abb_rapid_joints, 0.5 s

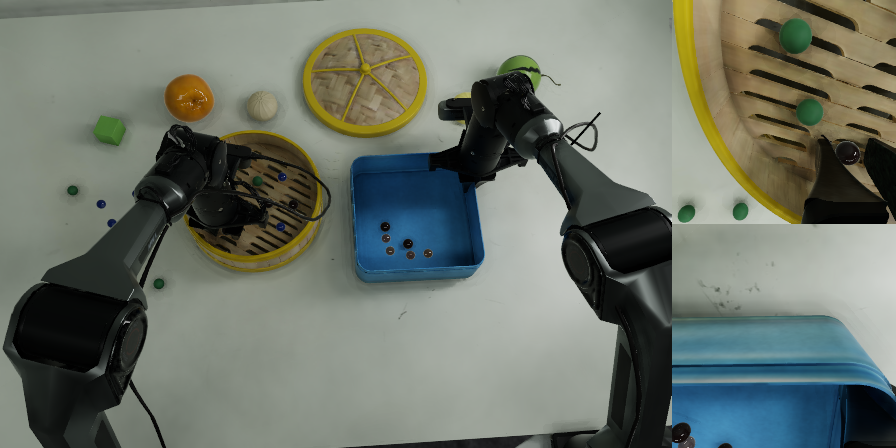R joints 13 131 -101 1 70 14, 423 -196 26, -8 0 -100, -2 -100 1, 3. L joints -16 115 -81 0 62 -1, 364 190 43, -5 2 -100, -28 -96 0, 27. Camera 56 34 855, 35 -1 -94, -7 -100 -1
T_ROB_R: MoveAbsJ [12.8,131.1,-101.4,1.0,69.7,13.9], vmax, fine, tool0;
T_ROB_R: g_MoveTo 2.8;
T_ROB_L: MoveAbsJ [-16.4,115.3,-81.5,0.5,62.3,-0.7], vmax, fine, tool0;
T_ROB_L: g_MoveTo 27.4;

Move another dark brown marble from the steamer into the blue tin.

T_ROB_R: g_MoveTo 0.0;
T_ROB_L: MoveAbsJ [-16.3,115.7,-81.7,0.5,62.3,-0.7], vmax, fine, tool0;
T_ROB_L: g_MoveTo 21.5;
